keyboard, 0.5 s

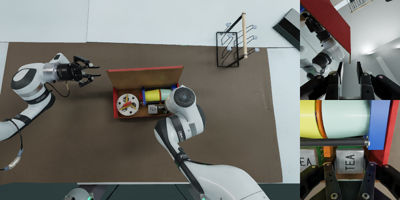R 123 820 76, 0 100 0, 100 0 6, 51. L -213 628 217, 99 -16 -2, -6 -47 88, 31. Camera 882, 2 99 15, 100 -2 0

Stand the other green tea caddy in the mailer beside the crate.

R> x40 L> x1
